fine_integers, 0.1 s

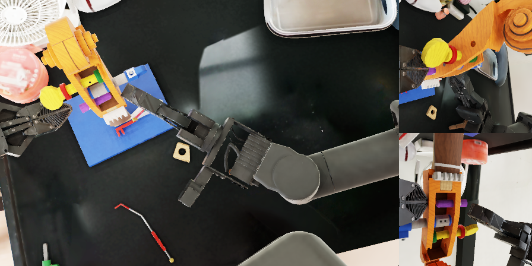R 433 14 169, 82 56 13, -16 0 99, 1. L 448 127 188, 3 -88 -48, -99 6 -16, 2. Camera 190 1 928, 16 -8 -98, -46 -89 0
43262,1361,16949,7182,15196,16604,71,44837,12658,18824,14779,-17155,10400,210

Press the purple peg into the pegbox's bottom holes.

43277,1339,16951,7184,15191,16597,162,45003,13257,17695,13862,-17020,11543,120
